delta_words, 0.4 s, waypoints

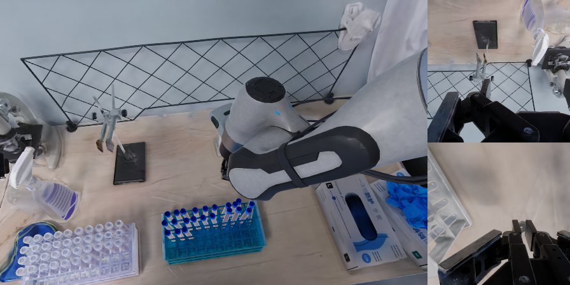R 31 672 351, -17 98 6, -18 3 -98, 13. L -336 333 173, -7 86 50, -99 0 -14, 88. Camera 735, 0 84 55, 100 0 0

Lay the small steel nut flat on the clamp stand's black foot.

R left 173 down 1 away 7 tipaway 4 cw 18 tipleft 13 close 12
